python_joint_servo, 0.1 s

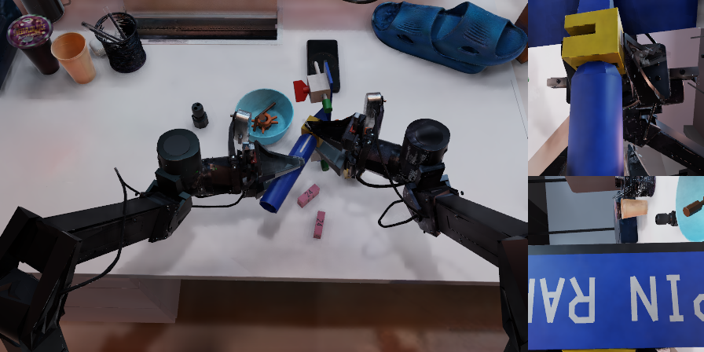R joints 13 110 59 46 -50 86, 443 -44 174, 42 91 -8, -5 -7 -100, 34. L joints -25 110 56 46 53 -80, 377 -15 175, 21 -98 -7, -3 -8 100, 31. Camera 17 -3 843, 46 5 -89, 5 -100 -3
right.servo_j([0.235, 1.918, 1.029, 0.797, -0.866, 1.497])
right.gripper.move(0.034)
left.servo_j([-0.439, 1.912, 0.981, 0.796, 0.929, -1.391])
left.gripper.move(0.031)

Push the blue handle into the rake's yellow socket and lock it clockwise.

right.servo_j([0.245, 1.844, 1.131, 0.397, -0.842, 1.336])
right.gripper.move(0.023)
left.servo_j([-0.453, 1.834, 1.054, 0.450, 0.860, -1.107])
left.gripper.move(0.021)
